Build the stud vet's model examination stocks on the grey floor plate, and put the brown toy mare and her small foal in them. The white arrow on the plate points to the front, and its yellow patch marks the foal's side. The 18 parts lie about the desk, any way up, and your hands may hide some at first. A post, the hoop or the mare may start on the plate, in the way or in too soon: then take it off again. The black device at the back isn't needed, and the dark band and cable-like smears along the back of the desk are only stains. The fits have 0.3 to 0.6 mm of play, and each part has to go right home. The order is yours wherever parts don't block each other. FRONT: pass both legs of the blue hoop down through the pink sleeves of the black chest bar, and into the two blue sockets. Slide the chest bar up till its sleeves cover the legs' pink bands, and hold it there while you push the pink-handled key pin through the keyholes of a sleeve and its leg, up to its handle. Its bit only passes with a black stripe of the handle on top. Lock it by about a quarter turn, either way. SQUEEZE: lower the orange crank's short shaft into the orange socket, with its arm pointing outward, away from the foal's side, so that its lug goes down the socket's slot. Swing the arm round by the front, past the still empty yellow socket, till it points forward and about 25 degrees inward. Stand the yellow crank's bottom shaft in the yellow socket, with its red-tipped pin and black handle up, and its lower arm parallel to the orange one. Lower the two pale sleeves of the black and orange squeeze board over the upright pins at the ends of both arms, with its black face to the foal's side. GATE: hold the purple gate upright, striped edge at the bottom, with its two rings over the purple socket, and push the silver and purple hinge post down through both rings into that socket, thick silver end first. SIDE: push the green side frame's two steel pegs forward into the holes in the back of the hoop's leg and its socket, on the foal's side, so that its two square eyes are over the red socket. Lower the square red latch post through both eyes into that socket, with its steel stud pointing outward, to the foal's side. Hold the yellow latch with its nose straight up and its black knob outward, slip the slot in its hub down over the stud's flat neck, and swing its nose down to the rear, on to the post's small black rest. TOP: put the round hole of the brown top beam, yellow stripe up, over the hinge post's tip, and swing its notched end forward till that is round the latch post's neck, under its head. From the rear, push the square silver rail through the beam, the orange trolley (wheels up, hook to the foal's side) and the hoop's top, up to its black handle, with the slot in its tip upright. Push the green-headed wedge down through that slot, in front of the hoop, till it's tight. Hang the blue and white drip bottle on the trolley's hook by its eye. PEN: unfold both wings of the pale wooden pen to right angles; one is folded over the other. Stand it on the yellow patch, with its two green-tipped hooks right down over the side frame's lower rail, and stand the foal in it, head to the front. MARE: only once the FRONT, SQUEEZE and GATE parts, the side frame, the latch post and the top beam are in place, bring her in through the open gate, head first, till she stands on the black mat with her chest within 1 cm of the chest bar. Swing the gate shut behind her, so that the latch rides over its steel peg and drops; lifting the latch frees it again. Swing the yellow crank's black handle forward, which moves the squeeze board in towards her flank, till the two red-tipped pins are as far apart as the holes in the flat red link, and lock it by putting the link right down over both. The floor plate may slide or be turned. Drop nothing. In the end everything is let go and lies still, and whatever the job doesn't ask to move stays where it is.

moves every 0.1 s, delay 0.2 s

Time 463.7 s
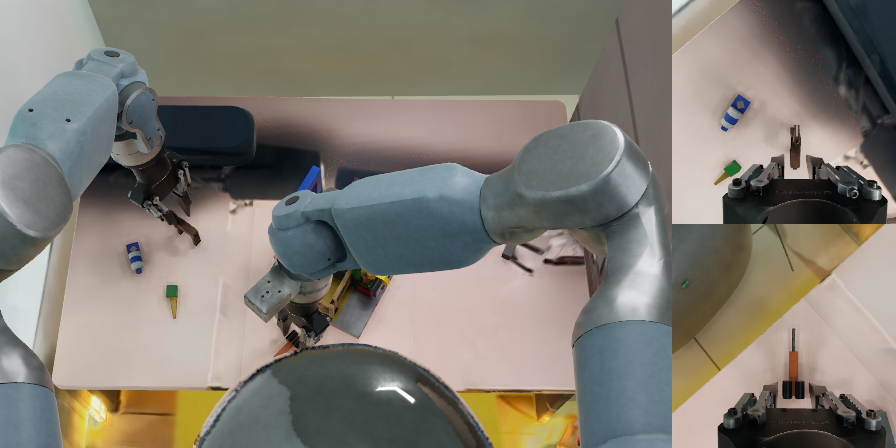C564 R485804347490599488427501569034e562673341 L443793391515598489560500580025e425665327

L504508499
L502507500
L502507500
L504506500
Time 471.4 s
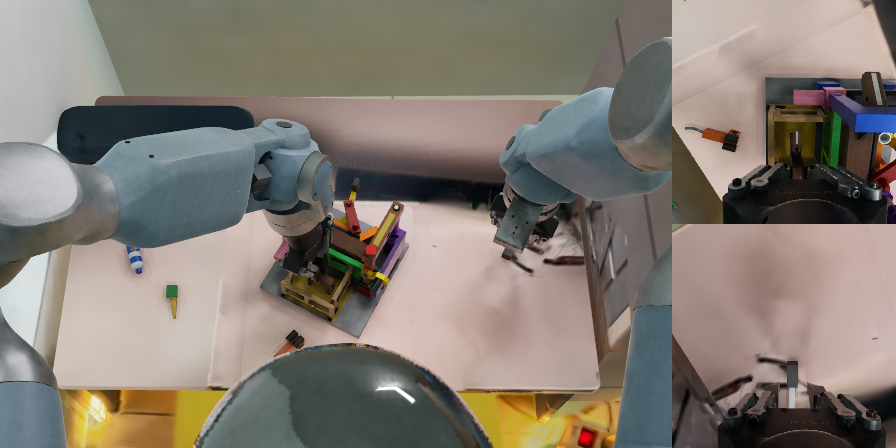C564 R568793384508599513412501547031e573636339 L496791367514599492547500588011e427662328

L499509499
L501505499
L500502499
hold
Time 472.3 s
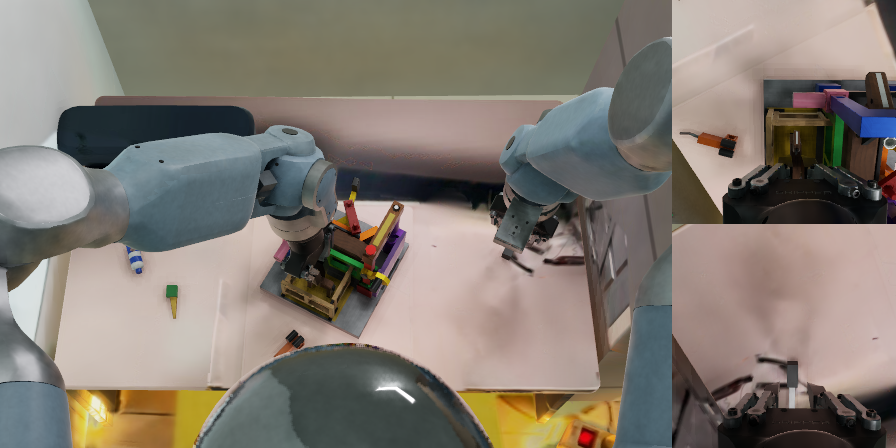C564 R568793384508599513412501547031e573636339 L496794367513599493547500588011e429664328

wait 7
R501509502
R501516503
R501515502
R499512503
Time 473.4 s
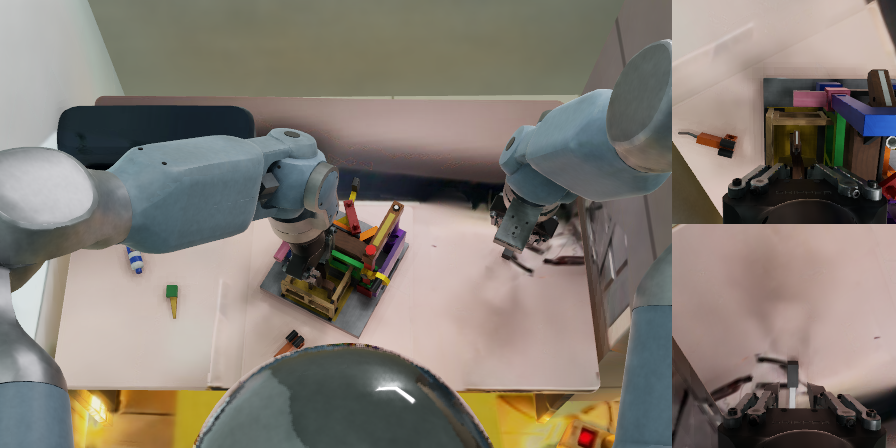C564 R569796384508599513412501547031e573638340 L496794367513599493547500588011e429664328

R499510503
R499509502e506510500
R500507502e507508499
R501504502
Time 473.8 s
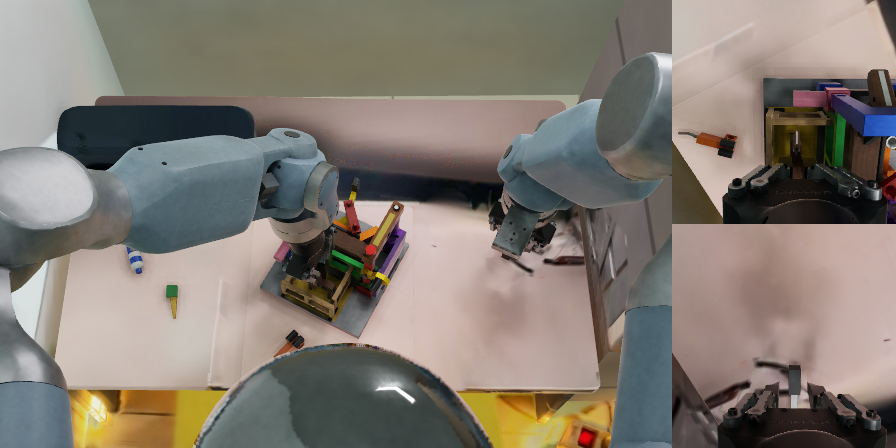C564 R568801385508599513411501546031e573643340 L496794367513599493547500588011e429664328

R501504501
R500505501
R500506501
R500505502
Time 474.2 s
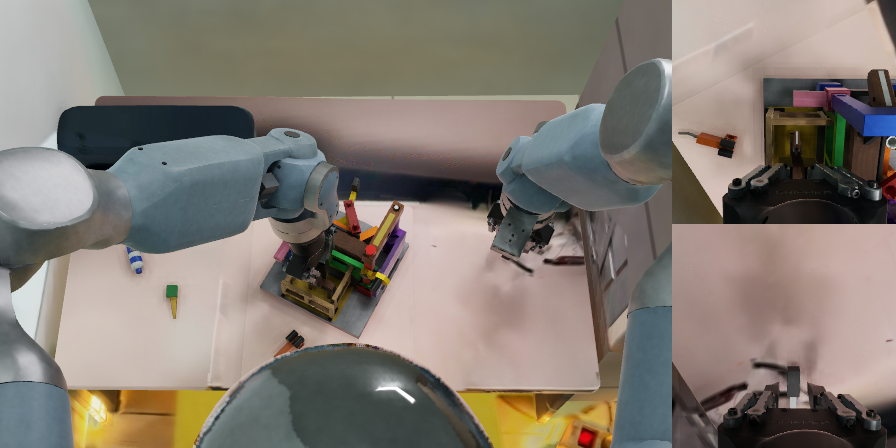C564 R569803385508599513412501547031e574645340 L496794367513599493547500588011e429664328

R499503502
R498502501501500501469
R498501501501500501469
R499500500500500500480
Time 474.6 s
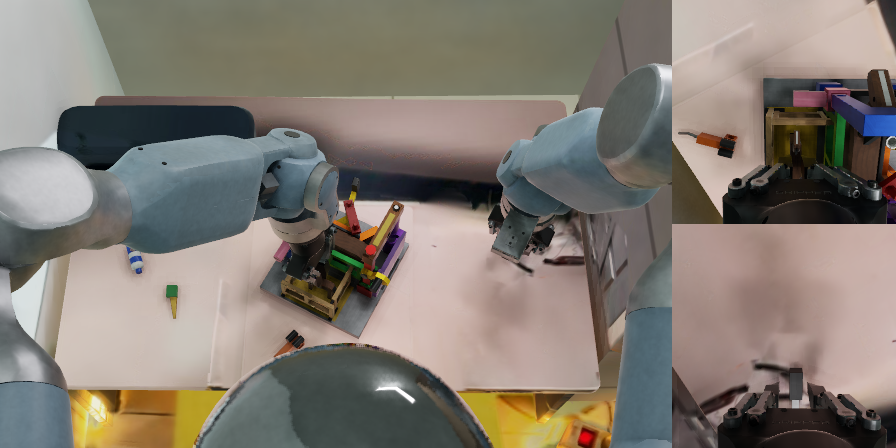C564 R569804386508599513412501547020e574647341 L496794367513599493547500588011e429664328

R500500499500500500487
R500500499500500500487
R500500499500500500487
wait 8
R500487500 L499502499500500500514
R499473500 L499502499500500500508
R492467497502496498490 L498488500500500500505
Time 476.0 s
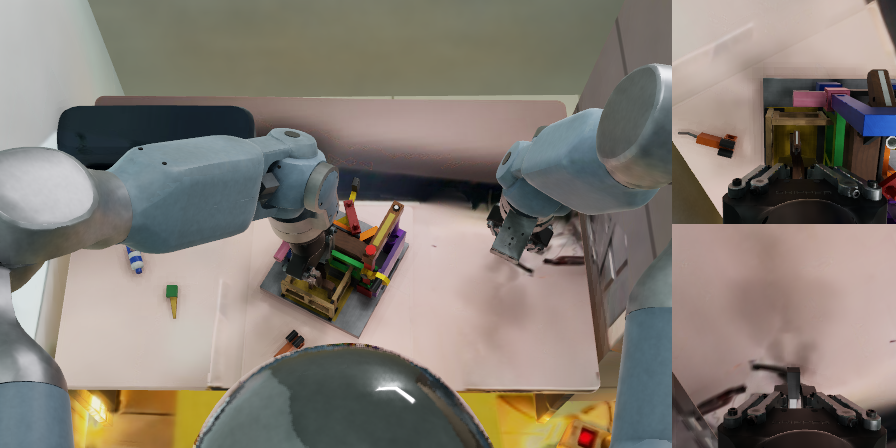C564 R568803385507599513412500547014e574644340 L496795367513599493547500588012e429664328

R484470491504491497490 L496473502
R473473481504487496490 L497464504501502499505
R468472478505485495490 L499464502501504498505
R468474478505485495490e490474494 L502473499503508496500
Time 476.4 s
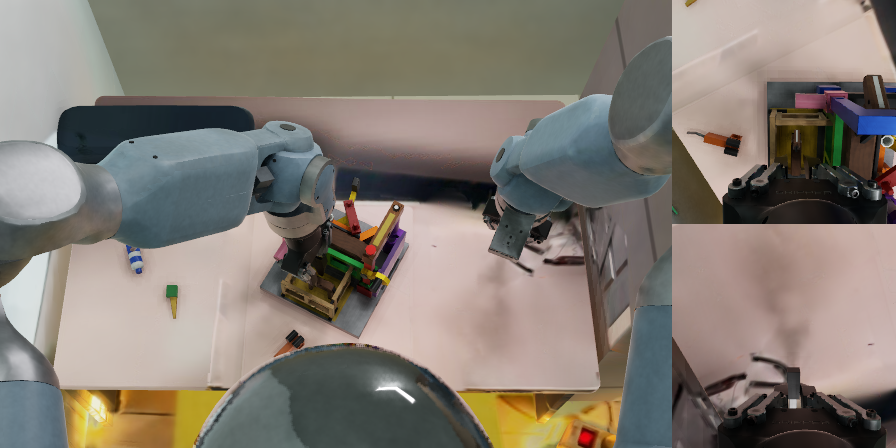C564 R562789381510597521406502534014e572631338 L494785367513599493548500587020e426659327

R472478480504487496490e495480494 L503481499505511495500
R476483484503490497490 L503487496503510496500
R476481486504489496490 L502487496503510496500e494481497
R475479485504488496490e495485495 L501486497505512495500e494477497
